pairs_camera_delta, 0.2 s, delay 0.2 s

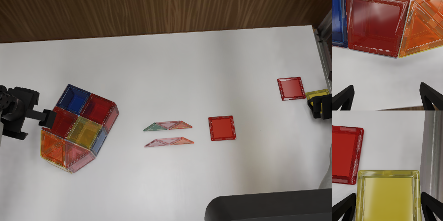R 490 -32 1073, -13 -21 97, 98 -17 10, 78. L -372 20 927, 3 24 97, -25 94 -23, 82. Camera 1002, 0 -36 -93

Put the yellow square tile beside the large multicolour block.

R: position x=+0 y=-4 z=-8 rotation rx=+0.0 ry=-0.1 rz=+0.1 grip=-14 | L: position x=+0 y=+0 z=+0 grip=+1
